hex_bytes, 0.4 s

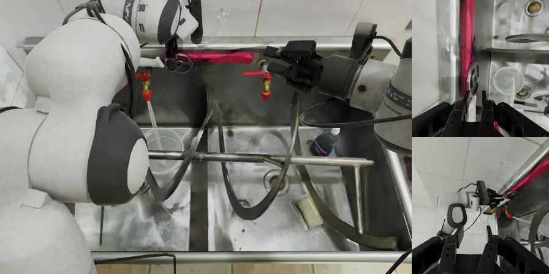R 141 468 433, -80 26 55, 31 95 0, 45. L -101 688 667, 0 97 22, 5 22 -97, 24. Camera 1250, 0 88 47, 100 0 0

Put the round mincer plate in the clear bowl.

8008008008008008007D982C78C83E7FF800818B73
